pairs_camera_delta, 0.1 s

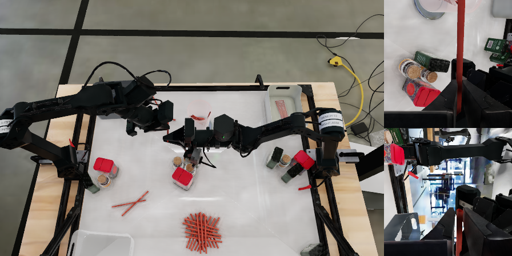R -79 33 896, -100 1 4, -4 -42 -91, 6. L -83 -1 903, 63 34 70, 78 -28 -56, 4. Camera 1049, -1 -42 -91

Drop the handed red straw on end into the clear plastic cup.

R: position x=+0 y=+0 z=+0 grip=-6 | L: position x=+0 y=+0 z=+0 grip=-4
